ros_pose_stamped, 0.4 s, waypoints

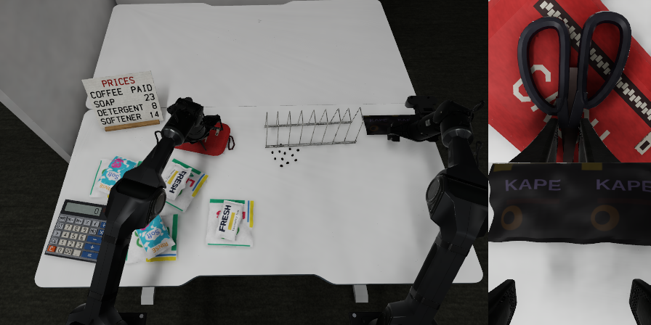R 538 -488 65, 37 2 -93, -1 -100 -2, 83. L 560 157 37, 29 6 -96, 50 -86 10, 16. Camera 14 -7 861, 48 2 -88, 0 -100 -2
right_pose: {position: {x: 0.5381, y: -0.4882, z: 0.0647}, orientation: {x: -0.982, y: 0.007, z: -0.189, w: 0.010}}
right_gripper: {position: 0.0835}
left_pose: {position: {x: 0.5595, y: 0.1570, z: 0.0369}, orientation: {x: 0.953, y: 0.262, z: 0.149, w: 0.010}}
left_gripper: {position: 0.0156}

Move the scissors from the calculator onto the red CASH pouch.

right_pose: {position: {x: 0.5383, y: -0.4883, z: 0.0649}, orientation: {x: -0.982, y: 0.007, z: -0.190, w: 0.009}}
right_gripper: {position: 0.0843}
left_pose: {position: {x: 0.5637, y: 0.1539, z: 0.0420}, orientation: {x: 0.952, y: 0.261, z: 0.159, w: 0.018}}
left_gripper: {position: 0.0000}
